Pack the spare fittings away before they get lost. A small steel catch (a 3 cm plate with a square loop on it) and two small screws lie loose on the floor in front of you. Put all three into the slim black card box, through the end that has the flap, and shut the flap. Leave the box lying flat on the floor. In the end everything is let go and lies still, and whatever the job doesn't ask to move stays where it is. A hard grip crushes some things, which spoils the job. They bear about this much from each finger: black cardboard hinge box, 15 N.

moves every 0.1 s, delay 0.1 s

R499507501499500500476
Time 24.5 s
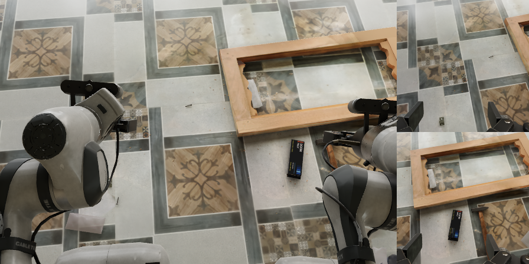C567 R596698332505587549600499493089e571651182 L448699341505588548600499491089e457650190

R499515503497501500476
R498535506494502501478
R497552511491503502488
R496571516488503502500
R495583520486504502500
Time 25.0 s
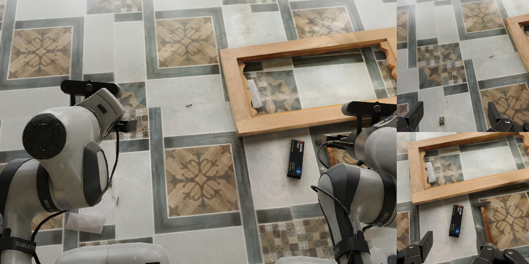C567 R595708332504590543600500492065e572647186 L448699341505588548600499491089e457650190

R495591522484504502500
R494594523483505502500
R494595524482505502500
R494595525482505502500
R494595526482505502500
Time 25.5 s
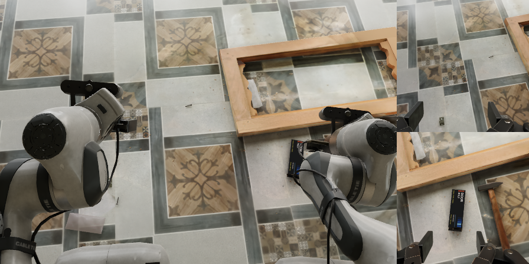C567 R593740336502597526599501487065e575629213 L448699341505588548600499491089e457650190

R494595529482505501500
R495590530483505501500
R496585529484505501500
R498568526488504500500
R499552523492503500500
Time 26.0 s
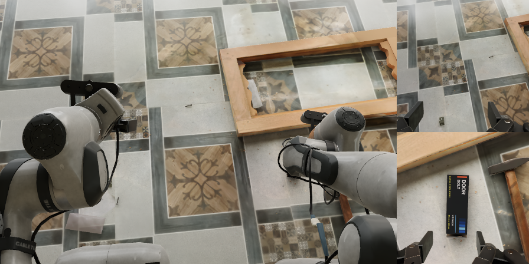C567 R590774342500600503598501481065e578623257 L448699341505588548600499491089e457650190

R499531519496502500500
R499514515
R499504512
R499498509
R498497507
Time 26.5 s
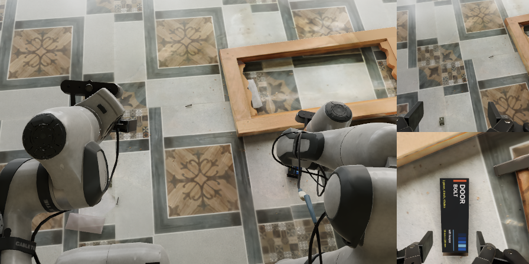C567 R591782345500600499598499479065e578626273 L448699341505588548600499491089e457650190

R498498506
R498498505
R499499504
hold
hold
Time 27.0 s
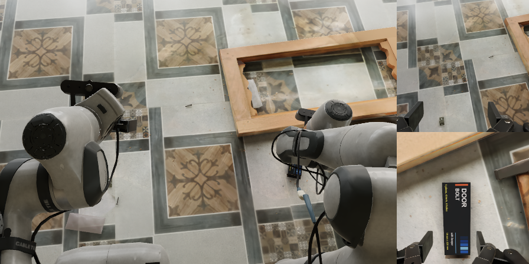C567 R590782346500600500598500478065e577626273 L448699341505588548600499491089e457650190

hold
hold
hold
R501509501
R502516503500499499500
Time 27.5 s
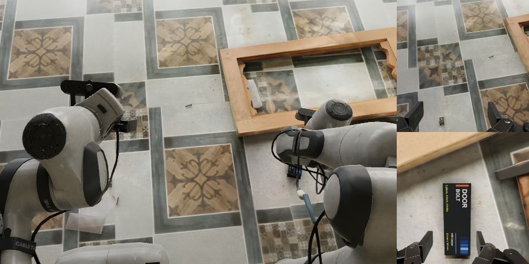C567 R590782347500600500598500479065e577627274 L448699341505588548600499491089e457650190

R502527504
R502536504
R502535504
R502530503
R503519503
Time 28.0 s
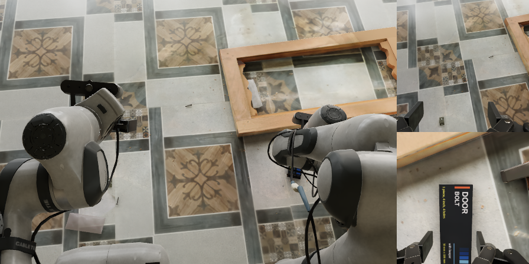C567 R590790347501600500598499480065e577630282 L448699341505588548600499491089e457650190

R503510503
R503503503
R502500503
R502499502
hold
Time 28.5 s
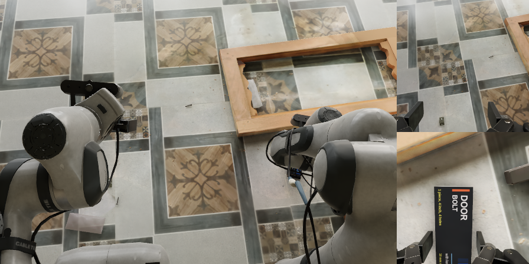C567 R591794348501600500598499480065e577633286 L448699341505588548600499491089e457650190

hold
hold
hold
R499500500500500500484
R499500500500500500484
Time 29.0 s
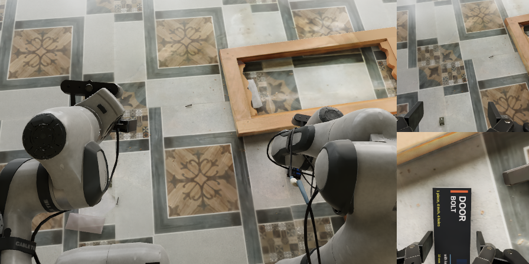C567 R591794348501600500598499480064e578633286 L448699341505588548600499491089e457650190

R499500500500500500487
hold
hold
hold
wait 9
R500500500500500500515
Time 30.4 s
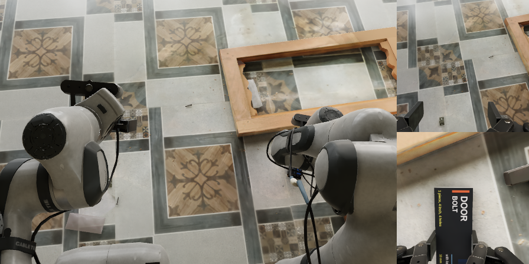C567 R591794348501600500598499480049e578633286 L448699341505588548600499491089e457650190

R500500500500500500515
R500500500500500500514
hold
hold
hold
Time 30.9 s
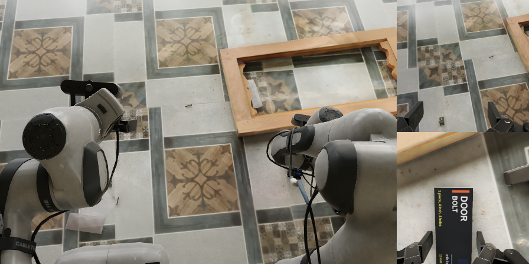C567 R591794348501600500598499480065e578633286 L448699341505588548600499491089e457650190

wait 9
R500500500500500500484
R500500500500500500484
R500500500500500500486
hold
hold
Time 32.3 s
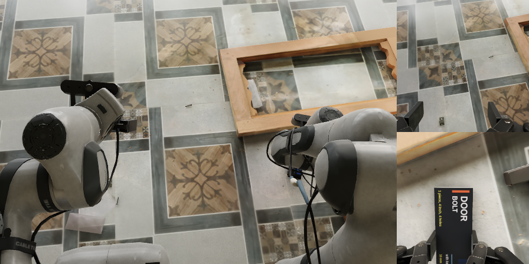C567 R591794348501600500598499480049e578632286 L448699341505588548600499491089e457650190

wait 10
R500493500
R500486500
R499466501500501501500
R497446501500502502500
R487431507501509511500
R477422512502516519500
R465429519502523528500
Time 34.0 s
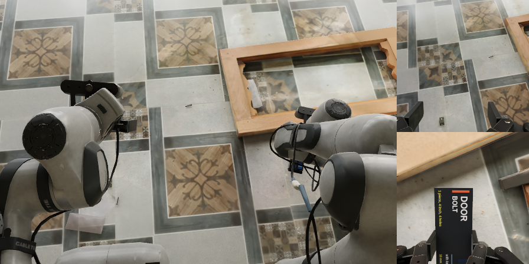C567 R590783351496600502597504475049e578629278 L448699341505588548600499491089e457650190

R458440524502526534500
R456452527501526537500 L507502502499501501473
R457460529501526538500 L514504503498502501473
R459466530502524539500 L533510508494506503476
R462469531503523539500 L550515512491508504485
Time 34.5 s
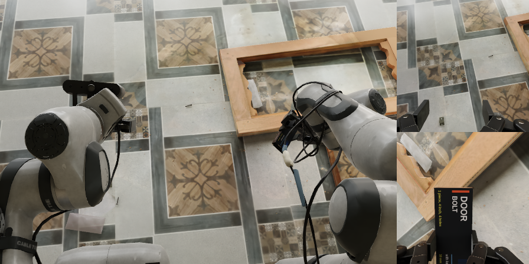C567 R575763362457589516571544445049e578625268 L449699341505588547599500490072e457649191

R466473530506520539500 L570521517488511505495
R469477529508519538500 L581523522485513506500
R472480527509517538500 L588523526484514506500
R474482526510516538500 L590523529483514505500
R475483526510514539500 L592524531482515504500
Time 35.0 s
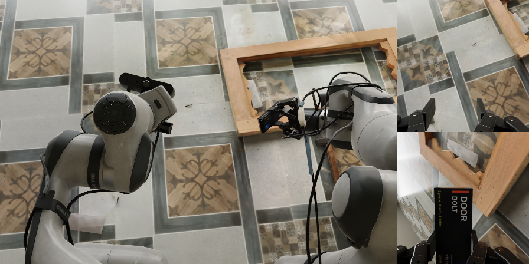C567 R561753373428557541524575438049e581627273 L473707344502593536596508474062e453640202

R476483525510512539500 L592525532482515503500
R478485523509510537500 L593526532481515502500
R480487522509508534500 L594526531481515502500
R485490518507505527500 L595527530480515502500
R488493514505502520500 L595527529480515502500
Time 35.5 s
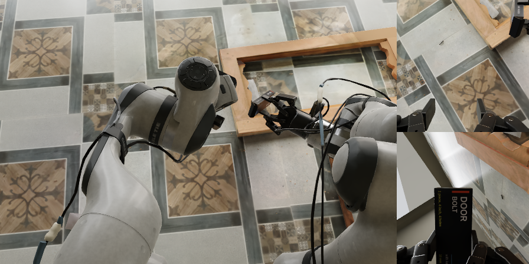C567 R552747382420514558477583449049e585633286 L505716351501598519588508453062e457625231

R493495509503500512500 L585530535483512501500
R497494506502499507500 L574533541486509502500
R498493503502499505500 L554532543490505502500
R499492501501499504500 L540529541493503502500
R499493500501499503500 L529525537495501501500
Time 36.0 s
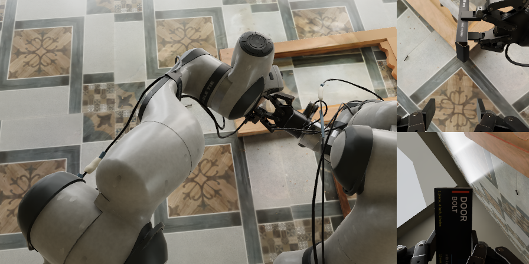C567 R551747385420503560467581452049e587638293 L534729361501600502580500440062e466623266

R499494499501499503500 L524520533497500501500
R499495499 L521516529
R499497499 L519513525
L515508519
L511503513
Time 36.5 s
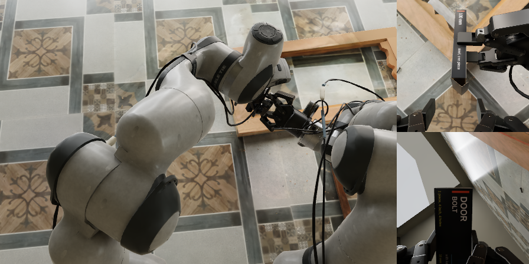C567 R550745385420500560465581453049e588638293 L540736369501600499580499440062e469627280

L507500509
L505497507
L504497506
L504497506
L503499504
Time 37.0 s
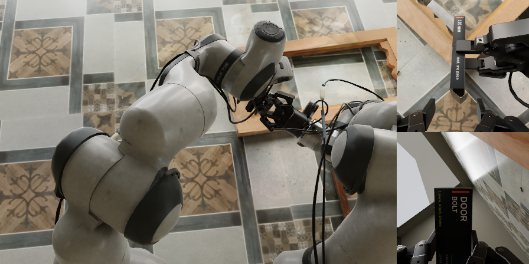C567 R550745385420500560465581453049e588638293 L542737371501600500580499440062e470629283

L502500502
hold
hold
hold
hold
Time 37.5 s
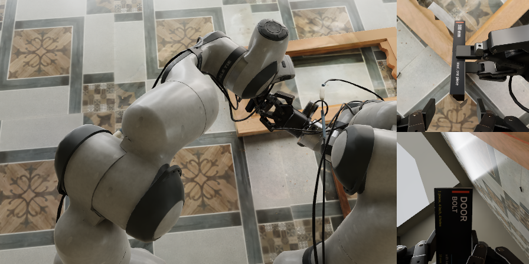C567 R550745385420500559465581453049e588638293 L542737372500600500580500440062e471629284

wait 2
L495499500
L491498501
L487498505
L484499508
L483499508
L484499508
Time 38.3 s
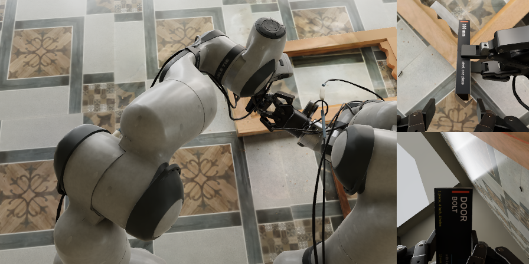C567 R550745385420500559465581453049e588638293 L540737373500600499581500441062e470629284

L485497505
L486496503
L486495501
L485494500
L484493499
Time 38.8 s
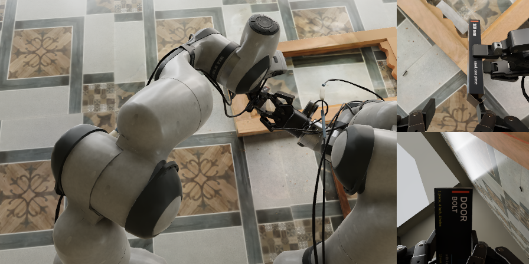C567 R550745385420500559465581453049e588638293 L537737375500600499581500442062e470629285

L483492499
L483493500
L483494501
L484496502
L485497502
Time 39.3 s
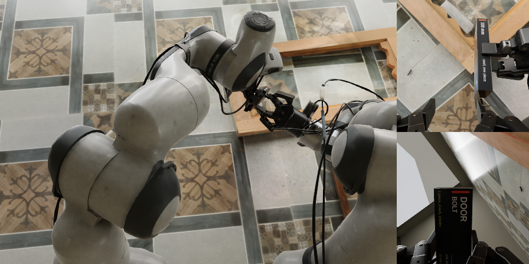C567 R550745385420500559465581453049e588638293 L534736377499600500581500442062e469629284

L486498503
L487498503
L489498502
L491498501
L494498499
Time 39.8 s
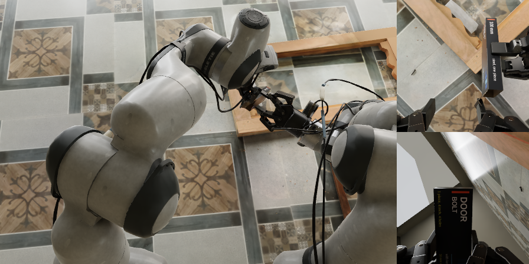C567 R550745385420500559465581453049e588638293 L531736378499600500581500442062e468629284

L495498499
L496498498
L498498497
L499498496
L500499496
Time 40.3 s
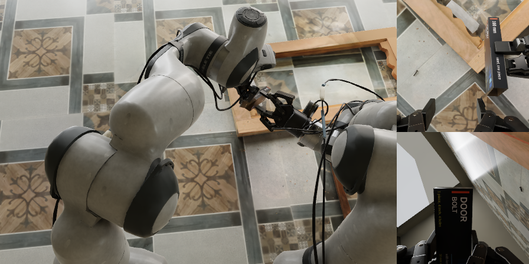C567 R550745385420500559465581453049e588638293 L530735379499600500580500440062e468629284

L500500496
L500501498
hold
hold
hold
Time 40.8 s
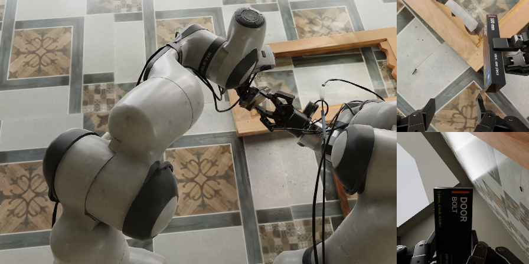C567 R550745385420500559465581453049e588638293 L529735378500600499580500440062e468628283

L501501502
L501501502
L501501502
hold
hold
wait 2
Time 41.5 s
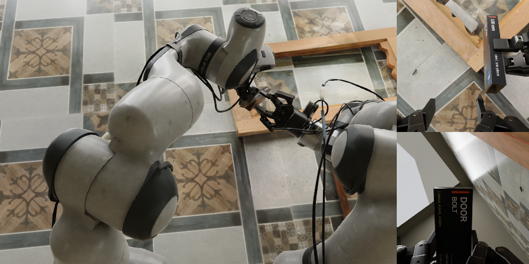C567 R550745385420500559465581453049e588638293 L529735378500600500580500440062e468628283

L499501502
L497501503
L495501505
L494501506
L496501505
L499501504
L501501502
L502501502
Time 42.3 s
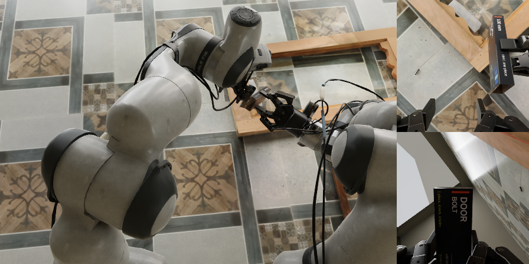C567 R550745385420500559465581453049e588638293 L527735379500600500580500440062e467628283

L502501502
L502501502
L502501502
L502501502
L502501502
L502501502
L502501502
L502500502
L502499501
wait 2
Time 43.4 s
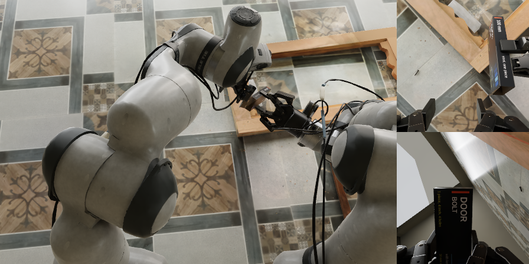C567 R550745385420500559465581452049e588638293 L528736380501600500580499440062e467629284

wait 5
L492501502
L486501505
L470507513500502501460
L455514520500505501460
L447532524500511500461
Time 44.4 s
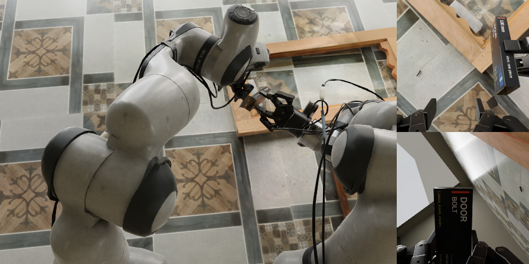C567 R550745385420500559465581452049e588638293 L525736382501600500579499439054e467629285

L445549526501517500470
R500500500502500499500 L448567526501524500480
R500500500503499498500 L452579524501528501489
R500500500506499497500 L455584523501531501500
R500500500508498495500 L456584524501532501500
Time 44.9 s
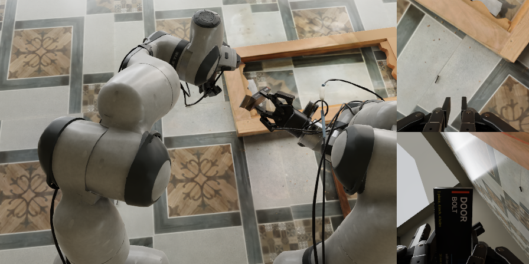C567 R550745384419500559465581453049e588638293 L506755392501600499562498422020e463634295

R500500500509498495500 L460576522501530501500
R500499501510498495500 L463567522502527501500
R500499502510497495500 L473548519502521501500
R499499502510497496500 L481533517502516501500
R499499503510497496500 L489516512502510501500
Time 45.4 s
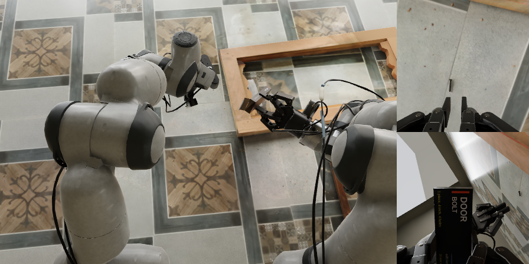C567 R550745384419501558471586458049e588638293 L493782399501600498534498406020e459645310

R499499503511497496500 L494505509502506501500
R499500502511497497500 L496499507502503501500
R500500502511497497500 L496498505
R500501502508498499500 L496498503
R500501503506498500500 L496499502
